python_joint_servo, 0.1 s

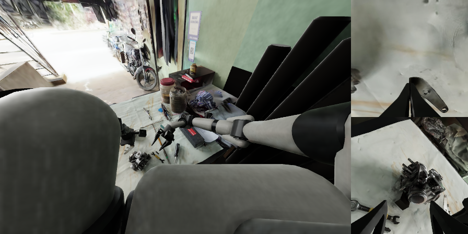R joints -37 5 -65 -56 -2 -61 -67, 324 157 117, -66 60 -45, 33 77 55, 48. L joints -40 73 -68 -107 1 34 -44, 382 335 38, -1 0 -100, -97 -24 1, 1. Torso joints 709. Base. Camera 63 58 617, 70 -1 -72, 0 -100 1
right.servo_j([-0.643, 0.085, -1.127, -0.982, -0.043, -1.063, -1.175])
right.gripper.move(0.048)
left.servo_j([-0.703, 1.273, -1.192, -1.867, 0.026, 0.592, -0.771])
left.gripper.move(0.001)
torso.move(0.709)
base.move(0.000, 0.000, 0.000)

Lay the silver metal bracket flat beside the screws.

right.gripper.move(0.049)
left.servo_j([-0.690, 1.259, -1.191, -1.855, 0.014, 0.591, -0.764])
left.gripper.move(0.000)
